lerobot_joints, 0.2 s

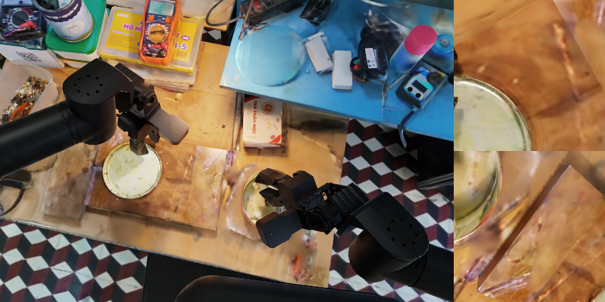R joints -19 -53 70 -132 37 36 51, 281 -37 108, 21 40 -89, 79 46 40, 26. L joints -52 54 -81 -97 -22 17 -77, 363 259 68, -12 7 -99, -86 50 14, 32. Camera 157 38 931, 23 3 -97, 11 -99 0
{"right_j1.pos": -18.8, "right_j2.pos": -52.6, "right_j3.pos": 69.8, "right_j4.pos": -132.0, "right_j5.pos": 37.1, "right_j6.pos": 35.9, "right_j7.pos": 51.1, "right_grip.pos": 24, "left_j1.pos": -51.7, "left_j2.pos": 53.6, "left_j3.pos": -80.7, "left_j4.pos": -97.3, "left_j5.pos": -21.9, "left_j6.pos": 17.4, "left_j7.pos": -77.3, "left_grip.pos": 30}

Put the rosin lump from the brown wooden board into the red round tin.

{"right_j1.pos": -18.0, "right_j2.pos": -51.0, "right_j3.pos": 70.2, "right_j4.pos": -127.3, "right_j5.pos": 36.6, "right_j6.pos": 33.3, "right_j7.pos": 48.4, "right_grip.pos": 0, "left_j1.pos": -51.1, "left_j2.pos": 53.0, "left_j3.pos": -81.1, "left_j4.pos": -95.8, "left_j5.pos": -22.1, "left_j6.pos": 16.8, "left_j7.pos": -76.2, "left_grip.pos": 29}
